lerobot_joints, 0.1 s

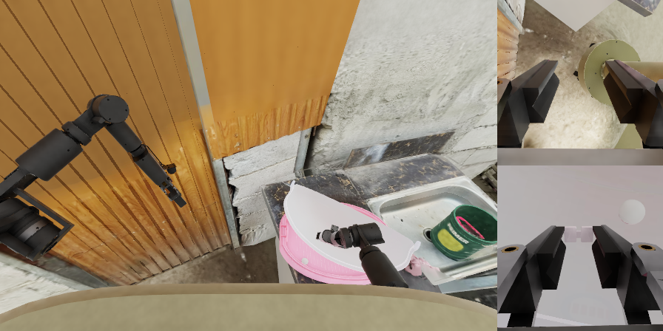R joints -79 95 95 -53 -19 41 28, 554 -329 54, 39 -15 -91, -37 -93 0, 24. L joints -137 -81 131 -68 -57 95 18, 550 231 377, -14 -37 -92, -80 -50 32, 42. Torso joints 433. Base. Camera 117 1 1018, 67 0 -74, 0 -100 0
{"right_j1.pos": -79.4, "right_j2.pos": 94.8, "right_j3.pos": 95.0, "right_j4.pos": -53.3, "right_j5.pos": -18.8, "right_j6.pos": 41.0, "right_j7.pos": 28.4, "right_grip.pos": 31, "left_j1.pos": -137.1, "left_j2.pos": -81.4, "left_j3.pos": 131.0, "left_j4.pos": -68.0, "left_j5.pos": -57.3, "left_j6.pos": 95.3, "left_j7.pos": 18.5, "left_grip.pos": 54, "t1.pos": 433.0, "forward.pos": 0.0, "left.pos": 0.0, "turn_left.pos": 0.0}

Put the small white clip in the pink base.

{"right_j1.pos": -78.4, "right_j2.pos": 94.7, "right_j3.pos": 95.3, "right_j4.pos": -50.9, "right_j5.pos": -19.4, "right_j6.pos": 39.6, "right_j7.pos": 28.9, "right_grip.pos": 48, "left_j1.pos": -137.1, "left_j2.pos": -81.4, "left_j3.pos": 131.0, "left_j4.pos": -68.0, "left_j5.pos": -57.3, "left_j6.pos": 95.3, "left_j7.pos": 18.5, "left_grip.pos": 56, "t1.pos": 433.0, "forward.pos": 0.0, "left.pos": 0.0, "turn_left.pos": 0.0}
